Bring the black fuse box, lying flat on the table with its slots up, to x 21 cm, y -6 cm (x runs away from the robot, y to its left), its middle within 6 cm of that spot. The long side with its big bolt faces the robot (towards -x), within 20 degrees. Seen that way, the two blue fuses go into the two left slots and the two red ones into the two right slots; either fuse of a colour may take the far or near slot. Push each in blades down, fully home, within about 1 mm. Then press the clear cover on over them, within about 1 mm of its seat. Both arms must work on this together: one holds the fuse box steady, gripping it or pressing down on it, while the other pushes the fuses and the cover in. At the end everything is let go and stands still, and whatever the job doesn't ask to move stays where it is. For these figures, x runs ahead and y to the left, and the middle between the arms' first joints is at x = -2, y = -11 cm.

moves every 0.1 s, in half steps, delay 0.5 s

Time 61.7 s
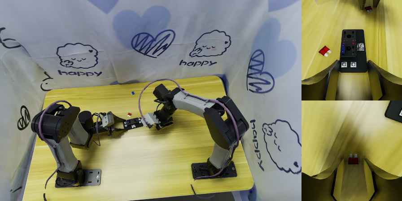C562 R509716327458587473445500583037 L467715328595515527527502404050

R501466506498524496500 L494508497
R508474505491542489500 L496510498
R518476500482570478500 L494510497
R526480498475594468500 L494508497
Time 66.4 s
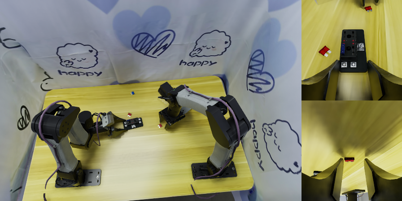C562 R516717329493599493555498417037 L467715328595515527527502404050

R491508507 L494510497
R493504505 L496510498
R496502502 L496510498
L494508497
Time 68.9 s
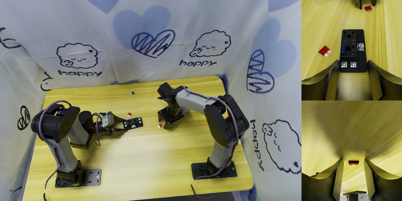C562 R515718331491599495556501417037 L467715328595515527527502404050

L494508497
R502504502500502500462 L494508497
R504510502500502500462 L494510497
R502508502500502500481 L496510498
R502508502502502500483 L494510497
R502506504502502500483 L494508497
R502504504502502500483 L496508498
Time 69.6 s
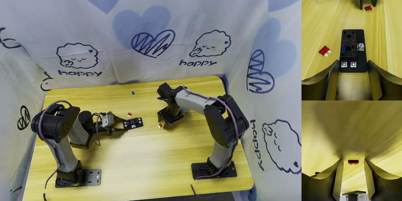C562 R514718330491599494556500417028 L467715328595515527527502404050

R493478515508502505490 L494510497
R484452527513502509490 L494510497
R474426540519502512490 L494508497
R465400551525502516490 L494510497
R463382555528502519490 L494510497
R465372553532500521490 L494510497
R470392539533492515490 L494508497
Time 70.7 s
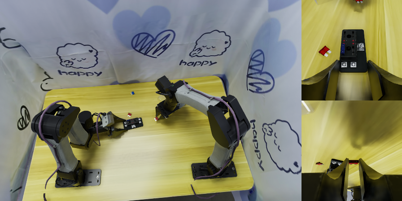C562 R508709338484599504555512418018 L467715328595515527527502404050

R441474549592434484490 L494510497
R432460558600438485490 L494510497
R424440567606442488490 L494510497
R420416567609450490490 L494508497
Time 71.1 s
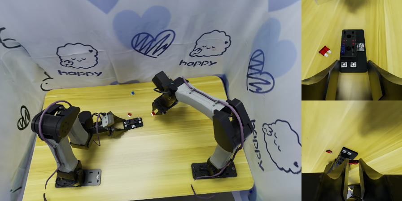C562 R504702340482597515563523426018 L467715328595515527527502404050

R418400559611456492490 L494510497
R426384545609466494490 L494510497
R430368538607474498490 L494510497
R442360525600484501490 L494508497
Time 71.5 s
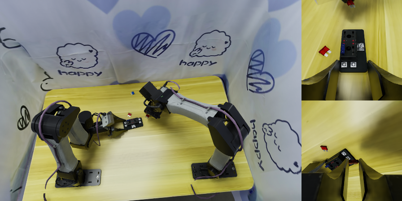C562 R495705341483590540587533462018 L467715328595515527527502404050

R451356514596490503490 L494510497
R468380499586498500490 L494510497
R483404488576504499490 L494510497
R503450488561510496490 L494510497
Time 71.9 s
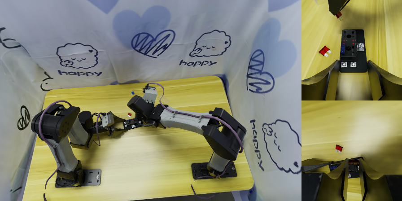C562 R483703342475568568595531504018 L467715328595515527527502404050

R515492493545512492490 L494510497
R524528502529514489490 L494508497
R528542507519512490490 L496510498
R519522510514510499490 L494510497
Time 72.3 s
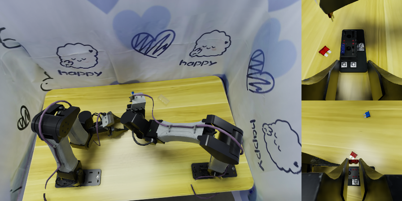C562 R475694339468540586595517527018 L467715328595515527527502404050

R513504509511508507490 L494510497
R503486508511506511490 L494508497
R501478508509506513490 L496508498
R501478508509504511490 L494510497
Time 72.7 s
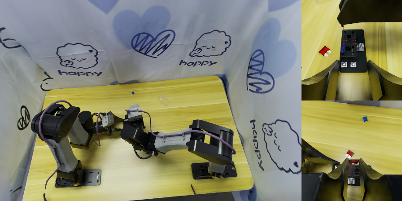C562 R476700335472528592596501529018 L467715328595515527527502404050

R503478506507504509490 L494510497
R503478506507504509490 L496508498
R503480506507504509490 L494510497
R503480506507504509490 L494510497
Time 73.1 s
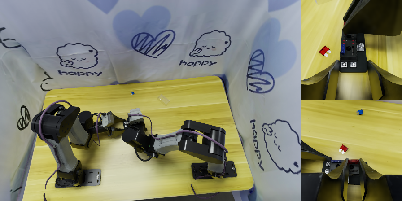C562 R478705335474527593596497528018 L467715328595515527527502404050

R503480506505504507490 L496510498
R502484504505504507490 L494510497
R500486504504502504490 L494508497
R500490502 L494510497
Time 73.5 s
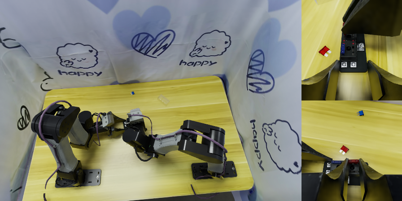C562 R478705336474526593596498528018 L467715328595515527527502404050

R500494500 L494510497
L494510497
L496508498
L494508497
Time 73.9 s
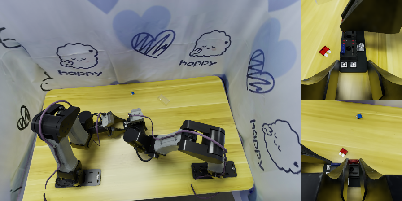C562 R478704336474523594596499526018 L467715328595515527527502404050

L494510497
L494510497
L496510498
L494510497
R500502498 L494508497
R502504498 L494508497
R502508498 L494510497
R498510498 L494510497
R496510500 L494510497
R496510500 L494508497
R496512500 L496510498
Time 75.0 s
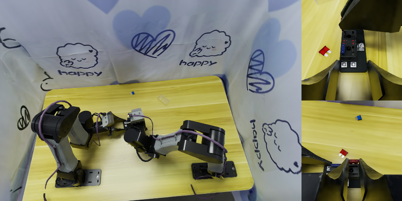C562 R478703336475522594597500526018 L467715328595515527527502404050

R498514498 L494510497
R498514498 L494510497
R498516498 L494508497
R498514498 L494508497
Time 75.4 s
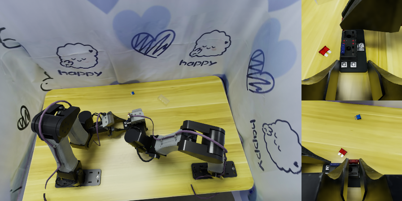C562 R479704336475522594597500526018 L467715328595515527527502404050

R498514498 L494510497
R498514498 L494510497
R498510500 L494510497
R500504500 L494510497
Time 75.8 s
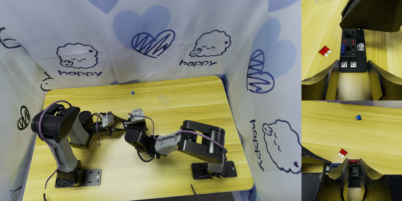C562 R479703336474522594597501526018 L467715328595515527527502404050

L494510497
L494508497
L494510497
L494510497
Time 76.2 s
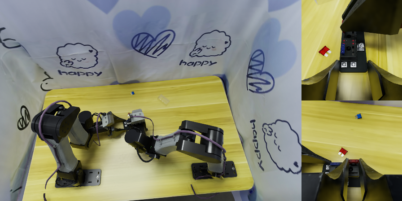C562 R479705336474522594596500526018 L467715328595515527527502404050

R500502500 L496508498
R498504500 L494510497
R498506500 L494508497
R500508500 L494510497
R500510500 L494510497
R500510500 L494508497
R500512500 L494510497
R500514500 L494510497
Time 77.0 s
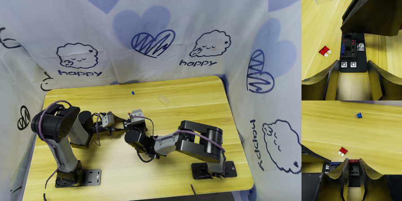C562 R478705336474522594596500526018 L467715328595515527527502404050

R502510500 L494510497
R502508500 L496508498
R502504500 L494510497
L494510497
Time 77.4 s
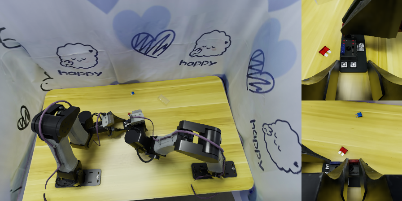C562 R478706336474522594596500526018 L467715328595515527527502404050

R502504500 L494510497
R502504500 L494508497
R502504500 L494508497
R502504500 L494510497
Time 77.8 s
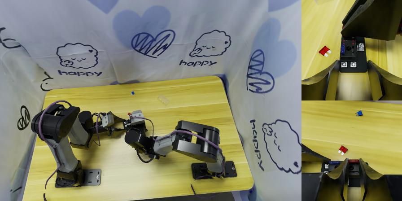C562 R478707336474522594596500526018 L467715328595515527527502404050

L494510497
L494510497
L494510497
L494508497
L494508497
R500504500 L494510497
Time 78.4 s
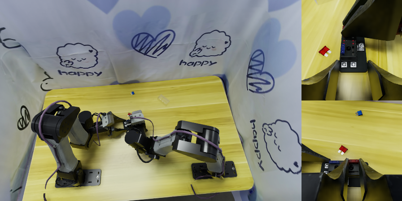C562 R478708336474522594596500526018 L467715328595515527527502404050

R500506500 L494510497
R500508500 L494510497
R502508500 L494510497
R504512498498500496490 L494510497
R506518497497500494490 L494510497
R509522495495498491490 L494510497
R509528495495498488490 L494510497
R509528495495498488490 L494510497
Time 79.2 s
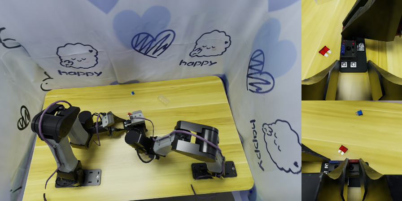C562 R478708336474522594597501526018 L467715328595515527527502404050

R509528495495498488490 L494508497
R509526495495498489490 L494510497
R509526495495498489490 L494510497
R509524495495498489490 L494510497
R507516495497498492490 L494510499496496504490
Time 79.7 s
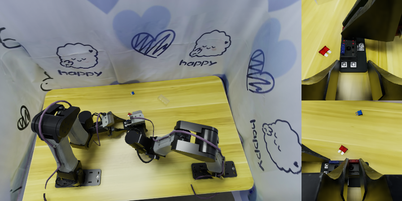C562 R478708336474521594597501526018 L467715328595515527527502404050

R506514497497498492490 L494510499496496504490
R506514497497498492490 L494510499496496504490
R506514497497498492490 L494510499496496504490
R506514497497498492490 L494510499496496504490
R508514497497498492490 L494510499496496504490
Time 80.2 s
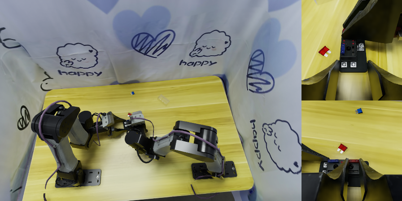C562 R478709336475522594597500526018 L467715328595515527527503404050

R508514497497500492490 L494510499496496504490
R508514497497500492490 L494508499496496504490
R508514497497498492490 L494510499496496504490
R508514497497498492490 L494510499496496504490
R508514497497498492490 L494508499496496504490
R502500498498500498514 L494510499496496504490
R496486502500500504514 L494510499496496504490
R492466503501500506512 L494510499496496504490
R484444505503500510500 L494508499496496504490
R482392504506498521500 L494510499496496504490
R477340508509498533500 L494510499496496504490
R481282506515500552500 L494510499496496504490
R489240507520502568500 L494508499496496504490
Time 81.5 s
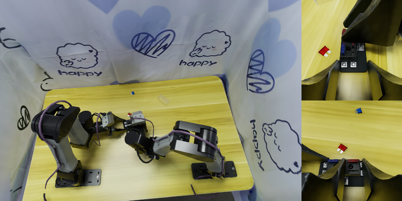C562 R479709336475522594597501525030 L467715328595515527527502404050

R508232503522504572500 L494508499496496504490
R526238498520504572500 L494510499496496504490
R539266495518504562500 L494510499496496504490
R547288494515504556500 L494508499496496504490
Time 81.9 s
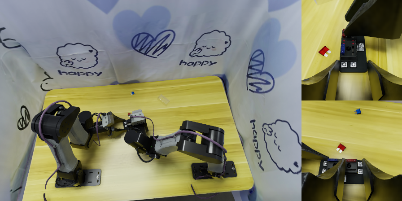C562 R479703335474524593596499527030 L467715328595515527527502404050

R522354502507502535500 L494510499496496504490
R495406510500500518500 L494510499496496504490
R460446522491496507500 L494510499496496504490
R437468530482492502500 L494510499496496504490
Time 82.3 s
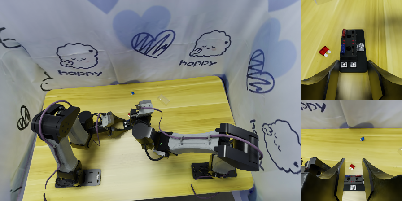C562 R482674334469512594594520528030 L467715328595515527527502404050

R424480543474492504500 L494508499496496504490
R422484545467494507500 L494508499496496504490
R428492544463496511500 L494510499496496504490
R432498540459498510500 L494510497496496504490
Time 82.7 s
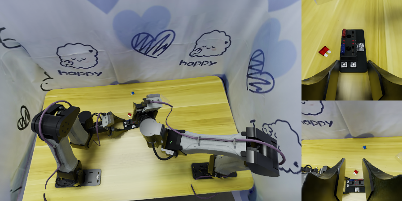C562 R485661333468510594592525528030 L467715328595515527527502404050

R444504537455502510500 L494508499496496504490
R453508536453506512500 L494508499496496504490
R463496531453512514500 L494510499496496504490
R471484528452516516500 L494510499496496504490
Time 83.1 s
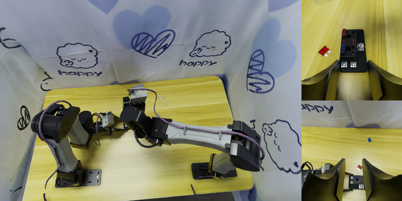C562 R474667339467529590594520528030 L467715328595515527527502404050

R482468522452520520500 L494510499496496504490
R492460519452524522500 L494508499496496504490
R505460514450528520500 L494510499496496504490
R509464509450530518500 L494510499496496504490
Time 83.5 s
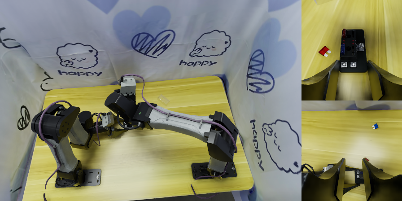C562 R466676344471554579595521521030 L467715328595515527527502404050

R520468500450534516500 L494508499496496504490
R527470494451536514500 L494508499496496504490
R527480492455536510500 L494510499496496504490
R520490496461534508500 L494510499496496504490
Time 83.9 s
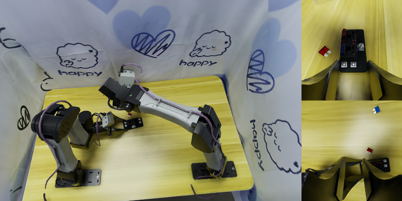C562 R465678346477574563597526505030 L467715328595515527527502404050

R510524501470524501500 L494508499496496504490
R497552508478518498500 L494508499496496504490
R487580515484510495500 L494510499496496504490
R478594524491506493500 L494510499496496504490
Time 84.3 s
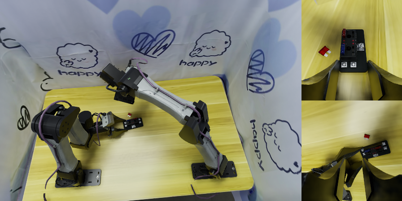C562 R469677346485589543595525481030 L467715328595515527527502404050

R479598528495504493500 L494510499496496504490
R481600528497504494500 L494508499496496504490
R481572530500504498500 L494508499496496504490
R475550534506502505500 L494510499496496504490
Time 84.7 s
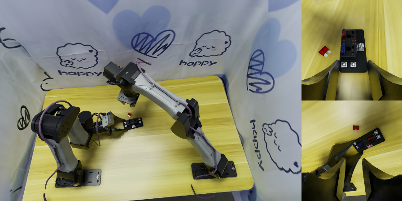C562 R472686343496597525593512466030 L467715328595515527527502404050

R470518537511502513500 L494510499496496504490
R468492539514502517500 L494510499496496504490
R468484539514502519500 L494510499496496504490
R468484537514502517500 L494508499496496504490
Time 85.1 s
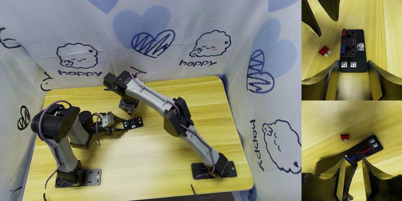C562 R474705341510599513593496464030 L467715328595515527527502404050

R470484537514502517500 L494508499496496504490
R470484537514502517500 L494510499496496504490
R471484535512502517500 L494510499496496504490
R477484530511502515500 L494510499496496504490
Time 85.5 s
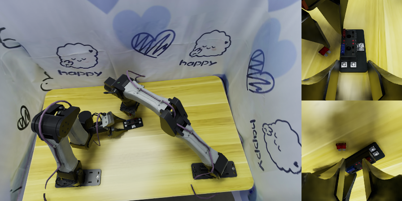C562 R474711341514598510593491464030 L467715328595515527527502404050

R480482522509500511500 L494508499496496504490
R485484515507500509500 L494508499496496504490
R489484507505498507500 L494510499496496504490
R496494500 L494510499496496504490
